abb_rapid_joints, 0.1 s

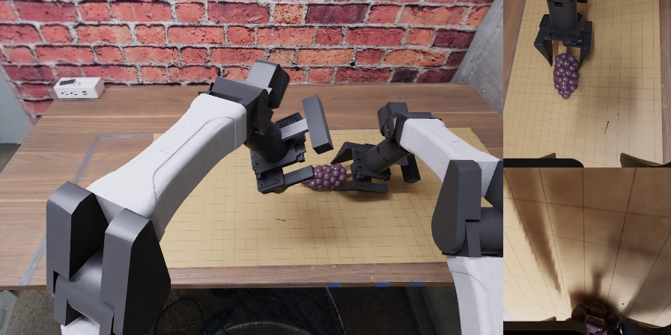R joints -3 148 129 -54 -20 87, 561 -178 28, 29 33 -90, -95 1 -30, 74. L joints -28 121 118 -56 18 57, 443 -6 169, 28 -51 -82, -96 -8 -28, 74. Camera 7 45 641, 69 -1 -72, -2 -100 -1
T_ROB_R: MoveAbsJ [-2.6,148.3,129.1,-53.9,-20.1,87.4], vmax, fine, tool0;
T_ROB_R: g_MoveTo 74.0;
T_ROB_L: MoveAbsJ [-27.8,121.5,118.1,-55.8,18.2,56.7], vmax, fine, tool0;
T_ROB_L: g_MoveTo 74.0;

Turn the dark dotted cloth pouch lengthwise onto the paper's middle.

T_ROB_R: MoveAbsJ [-3.1,146.6,129.4,-56.6,-19.7,87.0], vmax, fine, tool0;
T_ROB_R: g_MoveTo 73.7;
T_ROB_L: MoveAbsJ [-27.8,121.5,118.1,-55.7,18.2,56.7], vmax, fine, tool0;
